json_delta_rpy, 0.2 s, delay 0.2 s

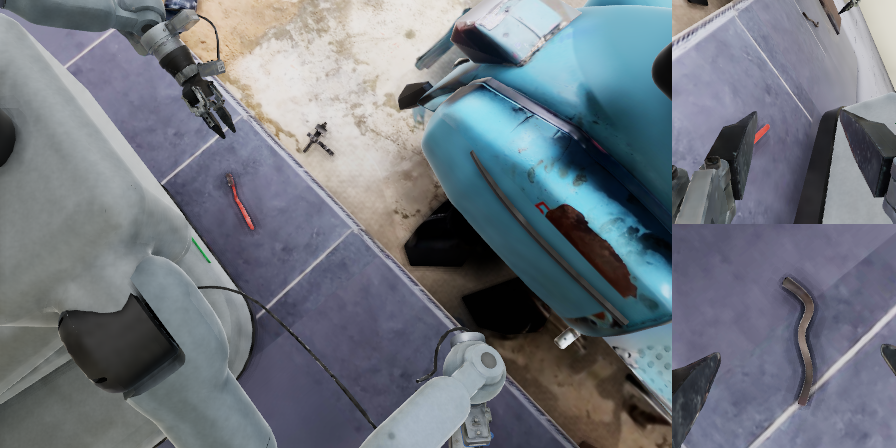R 206 -634 273, -26 -35 -90, -81 59 0, 100. L 232 132 343, -4 -93 -36, -52 -29 80, 54. Camera 149 -343 1415, 13 16 -98, 78 -63 0

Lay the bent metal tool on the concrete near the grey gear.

{"right": {"position": {"x": -1.1, "y": 1.8, "z": -9.3}, "rotation": {"roll": -0.4, "pitch": -0.1, "yaw": 0.1}, "grip": 0.72}}
